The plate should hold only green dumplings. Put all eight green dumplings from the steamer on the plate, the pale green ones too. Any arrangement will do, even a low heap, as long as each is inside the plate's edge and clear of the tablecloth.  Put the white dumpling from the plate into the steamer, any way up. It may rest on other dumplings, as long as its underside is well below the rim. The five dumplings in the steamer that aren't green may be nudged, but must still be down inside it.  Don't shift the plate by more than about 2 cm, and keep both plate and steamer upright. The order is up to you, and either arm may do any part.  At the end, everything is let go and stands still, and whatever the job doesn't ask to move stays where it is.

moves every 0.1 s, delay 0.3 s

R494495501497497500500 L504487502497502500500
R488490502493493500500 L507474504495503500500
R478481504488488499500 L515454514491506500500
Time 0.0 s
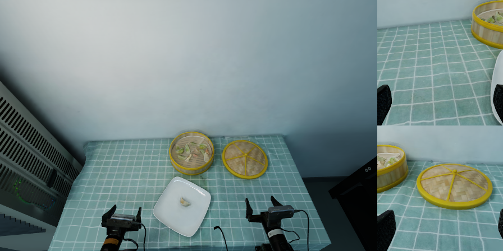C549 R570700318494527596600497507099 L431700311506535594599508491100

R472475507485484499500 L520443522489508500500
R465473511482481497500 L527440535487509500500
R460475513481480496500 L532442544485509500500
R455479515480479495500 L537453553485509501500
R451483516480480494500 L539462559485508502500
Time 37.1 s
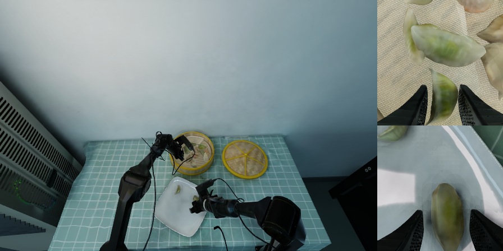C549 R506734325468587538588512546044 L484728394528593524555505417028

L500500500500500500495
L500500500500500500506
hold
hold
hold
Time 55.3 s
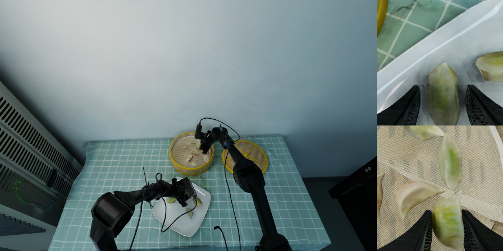C549 R515728403464589527526482595027 L494730338549583527540506408043

R502472422502494500500 L471454536500493501493
R494483419502493501500 L470463548501492501495
R484490418503492501500 L474474556501491501500
R479493419502491501500 L478483561500490502500
R475495421503491501500 L485491563499490502500
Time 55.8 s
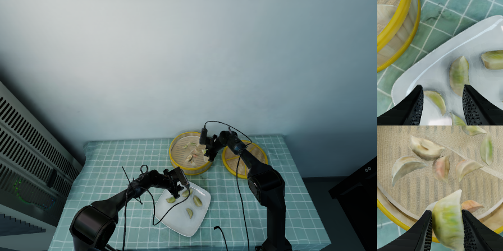C549 R520713379464590524523483596027 L485712343547584528544505410036

R472497422502491502500 L489493564499490502500
R468500424502493502500 L495495565499490502500
R466502426502493501500 L499496565499490502500
R461504429502494501500 L506498564499491502500
R458505432502494501500 L511500562499491502500
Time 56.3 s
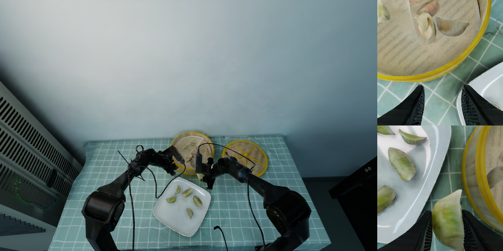C549 R512713344460589520510482598027 L478708368541585533555505417035

R456507442502496501500 L516503554499493502500
R457509451 L519505546500494502500
R465511470 L518507531500497501500
R472514483 L515507521
R483508495 L508502511
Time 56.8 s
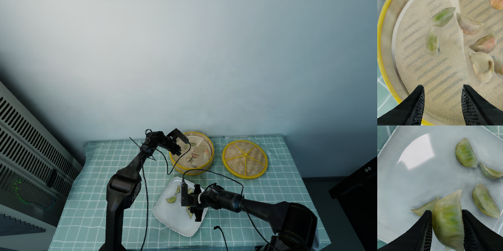C549 R496717313458589517500481598027 L481710394535587535565505424035

R489500501 L503497506
R493494504 L500493504
R494493504 L500491504
R494494504 L500492503
R496496503 L499492503
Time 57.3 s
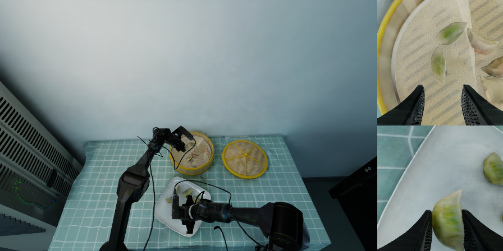C549 R489722306460590518501481598027 L486715400533588534566504425035

R498498501 L499494502
L500495502
L500496501
L500497501
hold
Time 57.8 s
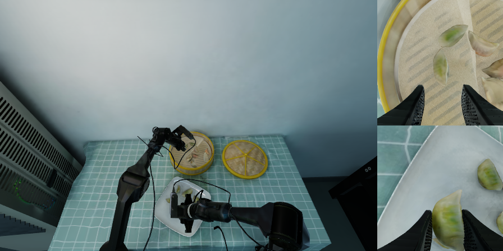C549 R487721307458589519501479598027 L486714401533587535566505425035

hold
R498508502 L504507503500498500505
R495516503 L508516505500496500505
R490524505 L512528510500493500500
R486528508 L515537514500491500500
R485525508 L513535515501493500500
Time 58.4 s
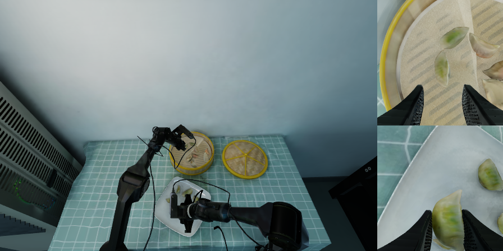C549 R487722307459589519501480598027 L486713402533587536567505426038

R487520507 L510528513501496500500
R490512505 L506518511
R492507504 L504511509
R495502503500500502516 L502506505501499500495
R497500503500500502516 L502504503501500500495
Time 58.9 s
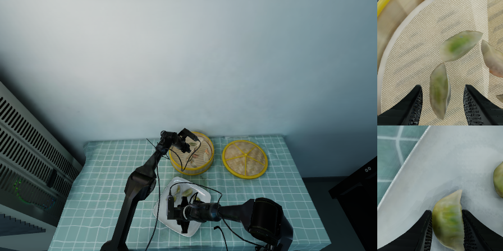C549 R483733309460590519500480598027 L490726405529588538573505432039

R497499502500500502509 L501503501500500500492
R498499501 L502503501500500500492
R498499501 L501504501500500500492
R499499502 L501504500500500500492
L500504499500500500492
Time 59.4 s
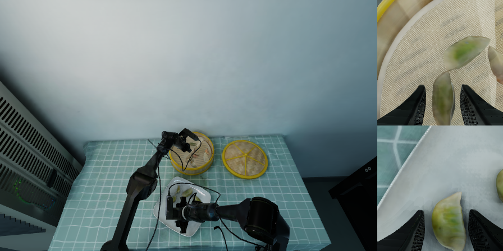C549 R482734309459589518500480598042 L491727407529587539573506432031

L500503500500500500492
L500503500500500500492
L500502500500500500495
L500502500500500500495
L500502500500500500506
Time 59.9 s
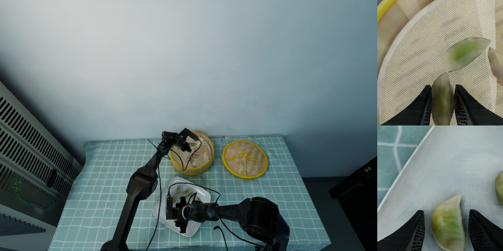C549 R481734309458589518500480598042 L491727407529587539573506432021

L500502499
L500502499
L500502499
hold
L500502499
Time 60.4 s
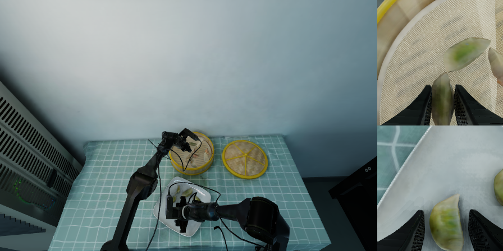C549 R481734310458589519500480598042 L491727407529587540574506433021

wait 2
R503488498 L498491497
R506476497 L496480495
R516457501 L489465486499502500500
R524444505500502500500 L482450480500503500500
R536449525500506501500 L473445467502508499500
R543458543499509502500 L465448459503511498500
